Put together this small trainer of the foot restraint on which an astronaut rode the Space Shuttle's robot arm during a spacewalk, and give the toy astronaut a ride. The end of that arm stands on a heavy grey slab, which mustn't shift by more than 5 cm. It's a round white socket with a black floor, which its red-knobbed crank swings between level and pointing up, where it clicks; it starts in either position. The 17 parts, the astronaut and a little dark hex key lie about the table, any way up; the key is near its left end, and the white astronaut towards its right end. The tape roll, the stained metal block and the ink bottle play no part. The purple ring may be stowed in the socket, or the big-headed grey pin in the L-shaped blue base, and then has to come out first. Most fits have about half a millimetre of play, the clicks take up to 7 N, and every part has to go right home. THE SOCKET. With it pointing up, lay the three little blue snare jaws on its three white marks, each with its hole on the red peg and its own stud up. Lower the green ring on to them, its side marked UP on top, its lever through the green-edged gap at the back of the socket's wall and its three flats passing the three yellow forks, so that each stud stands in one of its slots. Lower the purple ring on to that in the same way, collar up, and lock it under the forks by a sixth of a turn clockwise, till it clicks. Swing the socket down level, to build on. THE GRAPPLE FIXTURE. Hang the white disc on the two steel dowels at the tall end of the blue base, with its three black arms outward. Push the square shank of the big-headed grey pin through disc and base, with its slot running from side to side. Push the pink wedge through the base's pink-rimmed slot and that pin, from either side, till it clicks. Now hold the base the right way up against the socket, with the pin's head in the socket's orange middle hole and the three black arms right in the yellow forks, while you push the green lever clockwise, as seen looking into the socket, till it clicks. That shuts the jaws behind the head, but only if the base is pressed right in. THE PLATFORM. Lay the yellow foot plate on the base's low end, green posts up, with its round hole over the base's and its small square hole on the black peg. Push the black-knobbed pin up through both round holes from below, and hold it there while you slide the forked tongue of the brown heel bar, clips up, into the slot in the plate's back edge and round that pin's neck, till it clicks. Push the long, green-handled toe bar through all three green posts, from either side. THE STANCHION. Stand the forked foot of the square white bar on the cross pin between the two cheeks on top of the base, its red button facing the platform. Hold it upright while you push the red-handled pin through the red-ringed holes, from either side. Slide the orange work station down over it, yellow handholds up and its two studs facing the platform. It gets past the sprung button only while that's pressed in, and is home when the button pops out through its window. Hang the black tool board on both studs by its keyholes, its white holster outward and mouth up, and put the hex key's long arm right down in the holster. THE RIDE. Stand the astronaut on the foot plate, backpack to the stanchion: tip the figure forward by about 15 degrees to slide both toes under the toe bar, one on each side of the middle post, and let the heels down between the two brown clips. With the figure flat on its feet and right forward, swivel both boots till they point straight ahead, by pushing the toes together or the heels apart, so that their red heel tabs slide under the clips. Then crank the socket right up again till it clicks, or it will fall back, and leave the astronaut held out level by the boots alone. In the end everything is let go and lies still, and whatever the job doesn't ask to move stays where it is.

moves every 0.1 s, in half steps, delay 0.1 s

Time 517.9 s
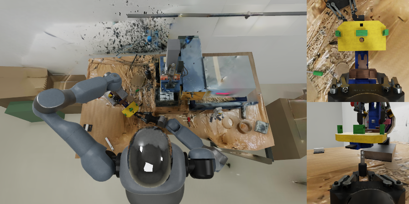C569 R464813346408520535535499594019e595774258 L445791362499600500429499430063e392665309

R488500507
R488498507
R490498507
R490498507
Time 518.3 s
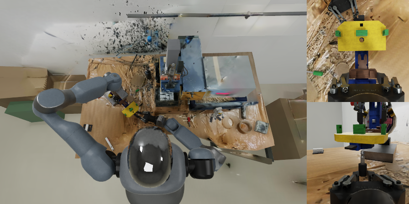C569 R462813347408520535535499594019e593775259 L445791362499600500429499430063e392665309

R492500507e488506499
R492498505e488506497
R492498505
R492500505
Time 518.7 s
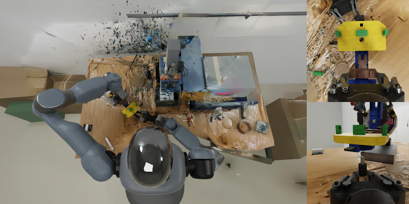C569 R460813348408520535535499594019e591776260 L445791362499600500429499430063e392665309

R492500507
R492500507
R490498505
R490498505
